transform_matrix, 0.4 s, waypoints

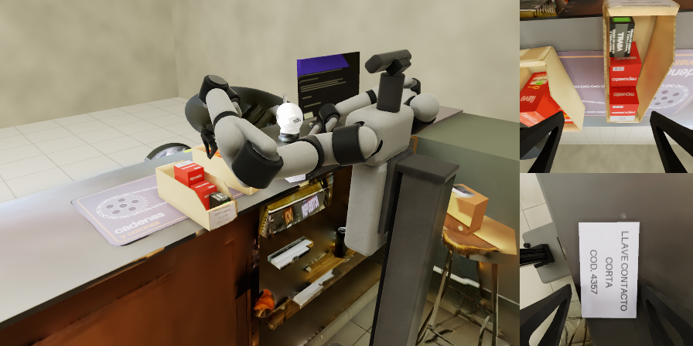R 359 -155 14, 11 33 -94, 94 -34 -1, 75. L 371 240 213, 38 -4 -93, 9 100 -1, 89. Camera -430 939 615, 62 -67 -41, -73 -68 0
right matrix: 0.327 0.939 0.105 0.359 0.880 -0.343 0.328 -0.155 0.344 -0.014 -0.939 0.014; gripper: 0.075
left matrix: -0.923 0.089 0.375 0.371 0.079 0.996 -0.041 0.240 -0.377 -0.008 -0.926 0.213; gripper: 0.089

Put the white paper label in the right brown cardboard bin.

right matrix: 0.319 0.941 0.114 0.361 0.883 -0.339 0.323 -0.155 0.343 -0.003 -0.939 0.011; gripper: 0.054
left matrix: -0.923 0.089 0.374 0.371 0.079 0.996 -0.041 0.240 -0.376 -0.009 -0.927 0.213; gripper: 0.090
